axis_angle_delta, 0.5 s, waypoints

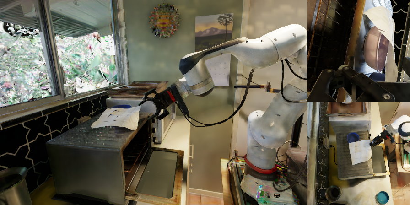R 515 156 307, 73 50 -47, 40 24 88, 82. Camera 224 762 512, 36 -91 -23, -93 -36 -3

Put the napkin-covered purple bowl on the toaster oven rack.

position: 2.5 1.5 -0.7; rotation: -0.91 -0.40 -0.10 2.0; gripper: 8.2
